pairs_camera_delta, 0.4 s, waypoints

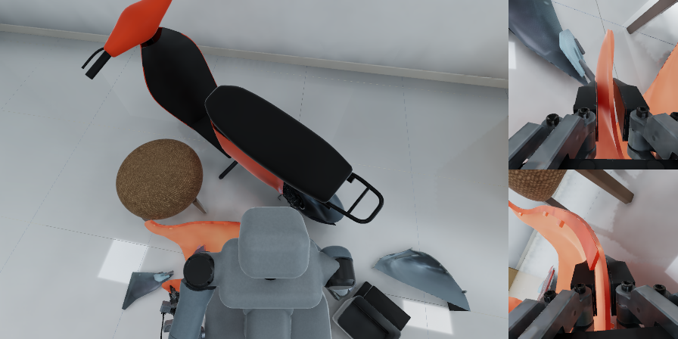R -68 332 1479, -94 -5 33, 33 -9 94, 9. L -427 603 1313, -53 -34 78, 33 -93 -18, 13. Camera 1587, -2 -47 -88

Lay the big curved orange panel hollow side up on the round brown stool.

R: position x=-18 y=-14 z=-19 rotation rx=+0.3 ry=-0.7 rz=-1.7 grip=-9 | L: position x=-5 y=-3 z=-25 rotation rx=+0.3 ry=-0.4 rz=-2.0 grip=-13
